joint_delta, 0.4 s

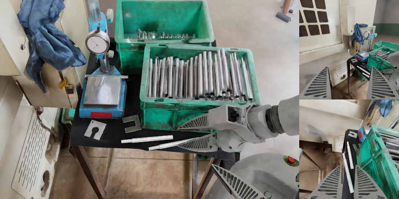R joints -58 12 -49 -117 -41 -77 12, 446 150 65, 64 28 -72, 58 -79 21, 36. L joints 133 6 -23 -162 -23 11 -2, 324 306 228, 93 1 -37, 1 -100 0, 119. Camera 298 469 765, 35 -42 -84, -77 -64 0

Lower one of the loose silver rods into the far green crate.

R506500512524500519518489
